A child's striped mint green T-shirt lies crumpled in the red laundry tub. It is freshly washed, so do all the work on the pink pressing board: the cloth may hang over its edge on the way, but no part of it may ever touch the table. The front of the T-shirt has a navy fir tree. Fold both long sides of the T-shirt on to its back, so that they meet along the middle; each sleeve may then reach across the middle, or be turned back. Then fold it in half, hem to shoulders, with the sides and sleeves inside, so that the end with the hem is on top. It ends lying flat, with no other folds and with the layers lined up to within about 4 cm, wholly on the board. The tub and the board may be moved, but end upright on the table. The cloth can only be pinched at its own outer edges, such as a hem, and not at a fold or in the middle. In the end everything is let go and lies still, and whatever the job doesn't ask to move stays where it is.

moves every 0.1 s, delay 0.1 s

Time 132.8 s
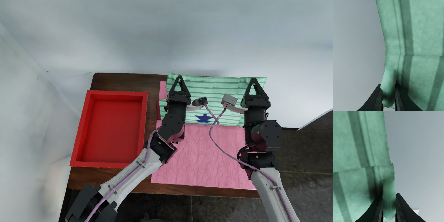C564 R567638341505480598487403481011 L509642345508482598487597519011

R499506472 L492494469
R499510474497500499500 L492498471501498499500
R499512475497501499500 L492500473500498499500
R499513477496501500500 L492499473
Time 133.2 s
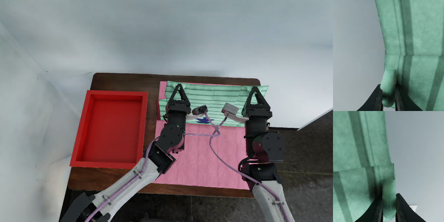C564 R567639334506482598488402482011 L509643337507483598487598518011

R499514477496501500500 L492499473500498499500
R500514477496501499500 L492500473499498499500
R500516476496501500500 L492502473
R500517475496501500500 L492505473498498499500
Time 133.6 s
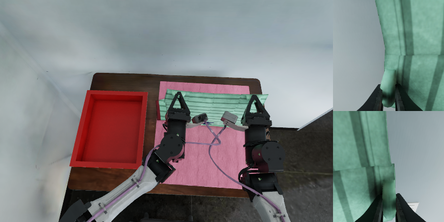C564 R567641328506484599488402485011 L508644331507485599487598516011

R499519475495501500500 L492509473497498499500
R499520475495501500500 L492509473497498499500
R499521476494501500500 L491511473496498499500
R500527474493501500500 L491516471495498499500
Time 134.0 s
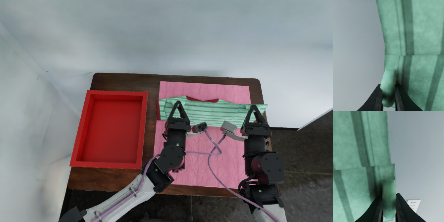C564 R566645321507488599488401489011 L508647324506487599487598513011

R500531473492501500500 L491521470494498499500
R500537470490501500500 L491528468492497499500
R500540469489502500500 L491532467491497500500
R500543469488502501500 L491534466490496500500
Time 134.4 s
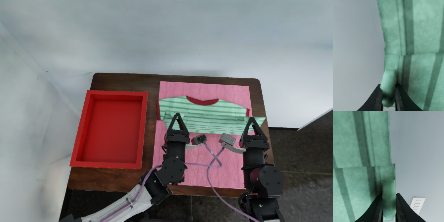C564 R565652312508494600488401495011 L508654315505494600487599506011

R500545469487502501500 L489535466490496500500
R501548469484503501500 L489537467487495499500
R501551469482504501500 L487539467485495499500
R502551470481504502500 L487539468484494499500
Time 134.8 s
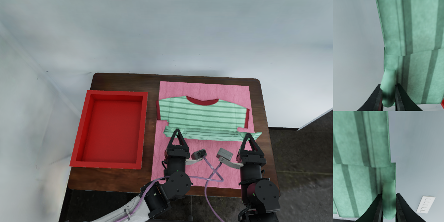C564 R564661302509504599490401505011 L508664305504505600488599495011

R503555470479505502500 L486542467482494500500
R504558469477505501500 L486543467481493500500
R503557470477505501500 L486539468482493500500
R505558468476505501500 L485539468482493500500
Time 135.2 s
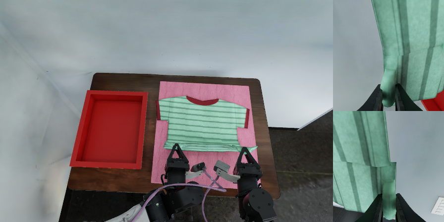C564 R563671293511520597494402521011 L507675296502523597490597477011

R505559467476506501500 L484544467481493502500
R505556467477506501500 L484544468481493503500
R505553464476506501500 L484543465479494503500
R507550461475507502500 L484541462477494501500
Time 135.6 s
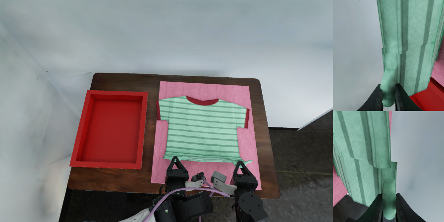C564 R562684284513540591498408540011 L506685287497540592492591460011

R508540467479506502500 L484532468481495501500
R508533466479506503500 L485530467480495501500
R507529466480506503500 L485528467479495502500
R504527468481505502500 L488525470481496502500
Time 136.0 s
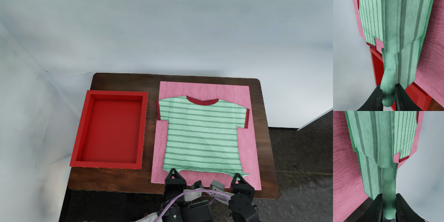C564 R562692276514556582502417556011 L505693279495554584496584445011

R504530476484504501500 L489526477484497503500
R506530483487504500500 L489526484487498503500
R505528487489503501500 L491524488490499504500
R502528489490502501500 L490523491492499504500
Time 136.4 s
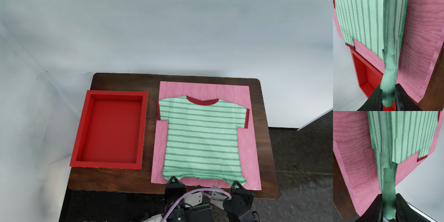C564 R562697270515566574507425565011 L506699273495567574500575433011

R501529490490501500500 L489522492493500505500
R500528490490500500500 L489521493494500505500
R500526491491500500500 L490519493494500505500
R500525491492499500500 L490519494495499505500
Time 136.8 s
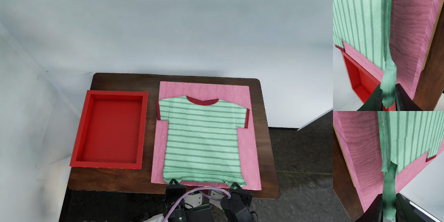C564 R561702269516569570509428569011 L506702271495570571500571430011

R500525491492499500500 L489519495495499505500
R500522492493499501500 L487517496496499505500
R500518493494499501500 L487513496497500505500
R500515494495500501500 L487510496497500505500
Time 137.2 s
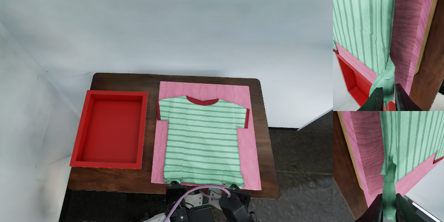C564 R561704268515572568509430571011 L506705271495572569501569428011

R500514494495499500500 L487509496498500505500
R500514494496499500500 L487508497498500506500
R500513494496499500500 L487508497498500506500
R500511495497499500500 L488506497498500505500
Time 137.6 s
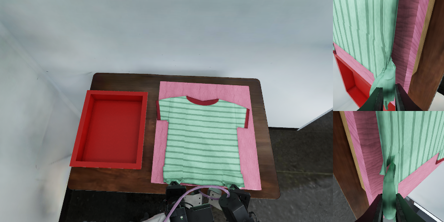C564 R561706267515573566509432573011 L506706271495572569501569427011

R500506497 L491505498499500504500
R500503498 L492505497498500503500
L495504496498500502500
L496503497497500502500
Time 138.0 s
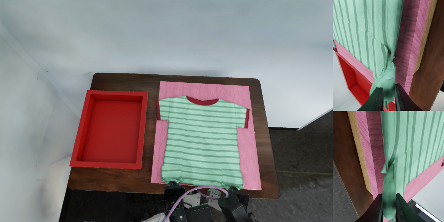C564 R561708267514574566509433574011 L504706271492571570499570429011

L497503496497501501500
L498502497
L499503497
L500502497
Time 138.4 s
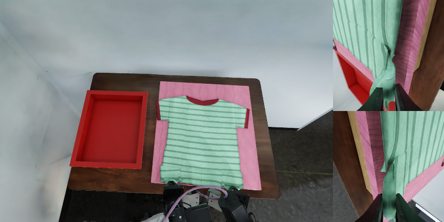C564 R561708267514574566509433574011 L503706271492571570499570428011

L501503497
L501502498
L500502498
L500502498
R501500500499500499529 L500502498499500501529
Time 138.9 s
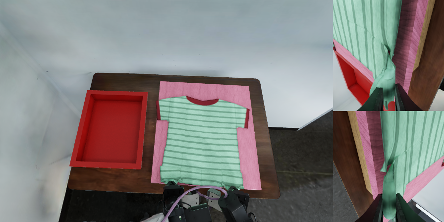C564 R561708267514574566509433574011 L503706271492572569499569428011

R501500500499500499529 L500502499499500501529
R501500500500500499518 L501498503503499500517
L504493508506499499500
L504492509507499498500
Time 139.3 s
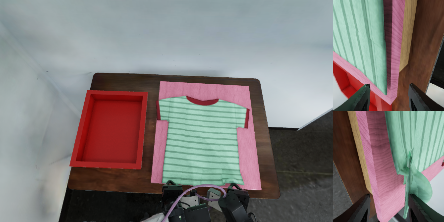C564 R561708267514574566509433574039 L502709268491577563497563423039

L504492508507499498500
L504491508507499498500
L504493506505499498500
L503495504504499498500
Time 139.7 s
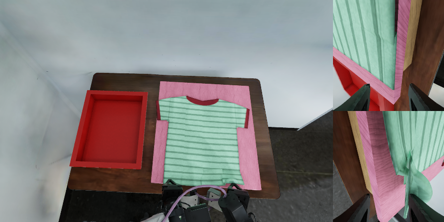C564 R561708267514574565509433574039 L502708269491574566496566425039

L503496502
R506481497499504501500 L493477496500498496500
R512462495499507503500 L483459491498496494500
R512460503499514507500 L474455493495492488500
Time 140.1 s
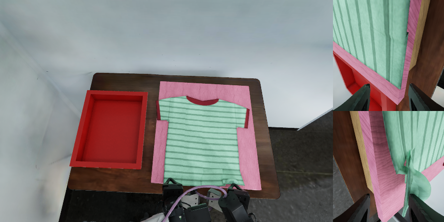C564 R563705266517575564510434575039 L502704270491573568500568427039

R509471512499519510500 L466460496492489484500
R504493516496520511500 L462478499488487483500
R501500519496521513500 L463489501487487483500
R498496524500523516500 L467496499487488482500
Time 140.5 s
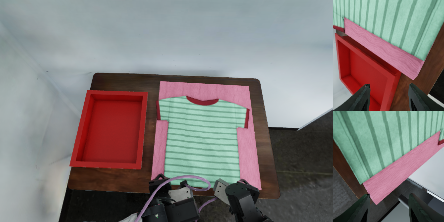C564 R567700269526579556528439574039 L492691273496576564523563426039

R497490529503524517500 L470498497488489481500
R496489533505524518500 L473498497490489479500
R496490534505524518500 L475497498491489478500
R496491534505524518500 L477497499494489477500
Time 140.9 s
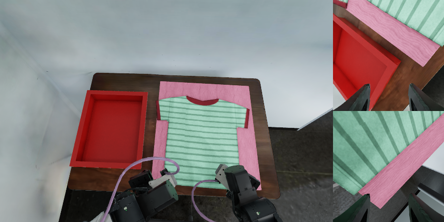C564 R568700277531583546552445565039 L481688275501581559547552428039

R496490534506524518500 L480495500496489477500
R497491535506525517500 L483495501498489477500
R497492535505525517500 L484493503499489476500
R498493535504525517500 L485493504502489476500
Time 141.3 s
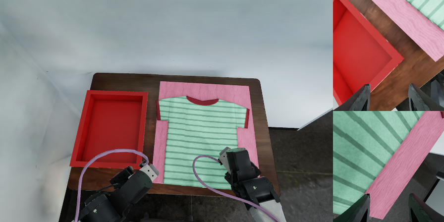C564 R568699286531586540569450552039 L472685277506580559566541437039

R498493535504525516500 L485491504504490476500
R498494533503526516500 L487490505507491477500
R498496532502526516500 L486488508508491477500
R499496531502526515500 L487488509510491478500
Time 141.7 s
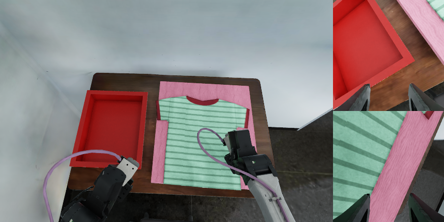C564 R569698299530589534587460529039 L461682280510575566586527456039

R500497530501526515500 L488486511512492479500
R500500533501526515500 L499489508510498484500
R501503534500525514500 L508492506507503489500
R499505524500519511500 L514494504505507493500
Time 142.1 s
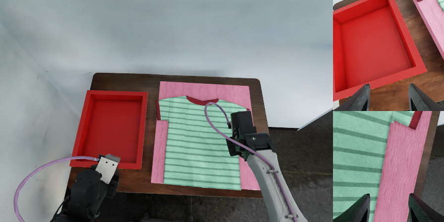C564 R571699311528592527595469506039 L454679283509568573594518471039

R498508518500513509500 L513496503504507495500
R498509513500508507500 L512497502503506496500
R499508516501506505500 L511497502503506496500
R499509517501505504500 L508497501503504497500
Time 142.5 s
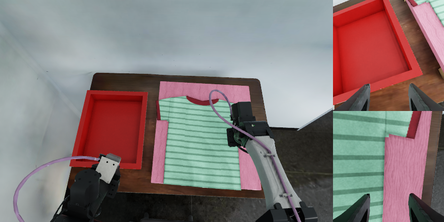C564 R571702315527594523596473497039 L456679283514567573593516468039

R498506517502504504500 L506497501503503498500
R498504516503503504500 L503498500
R499502516503503504500
R499502515503503504500
